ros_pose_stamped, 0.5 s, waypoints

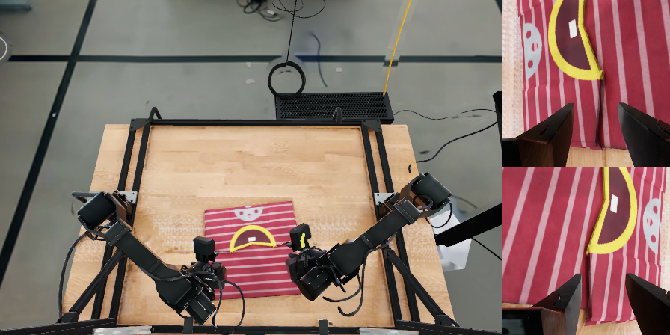R -137 -110 84, 36 53 -77, 80 24 54, 31. L -165 121 83, 49 -41 -76, -84 1 -55, 31. Camera -285 10 1033, 41 0 -91, 1 -100 0
right_pose: {position: {x: -0.1368, y: -0.1095, z: 0.0841}, orientation: {x: 0.513, y: 0.788, z: 0.339, w: 0.008}}
right_gripper: {position: 0.0311}
left_pose: {position: {x: -0.1654, y: 0.1214, z: 0.0833}, orientation: {x: -0.618, y: 0.708, z: -0.339, w: 0.054}}
left_gripper: {position: 0.0313}

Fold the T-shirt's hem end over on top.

right_pose: {position: {x: -0.2425, y: -0.1282, z: 0.0824}, orientation: {x: 0.630, y: 0.754, z: 0.163, w: -0.089}}
right_gripper: {position: 0.0321}
left_pose: {position: {x: -0.2672, y: 0.1270, z: 0.0826}, orientation: {x: -0.709, y: 0.679, z: -0.174, w: -0.071}}
left_gripper: {position: 0.0316}
